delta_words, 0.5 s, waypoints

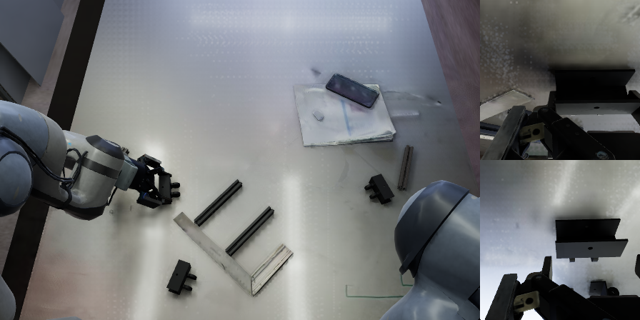R 494 1053 388, -14 85 51, -96 0 -27, 88. L -199 1084 568, 64 77 6, -10 0 99, 77. Camera 1105, 0 85 52, 100 0 0

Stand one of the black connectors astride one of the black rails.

R right 0 tipaway 0 open 1 L right 6 up 43 near 2 tipnear 4 tipleft 3 close 40
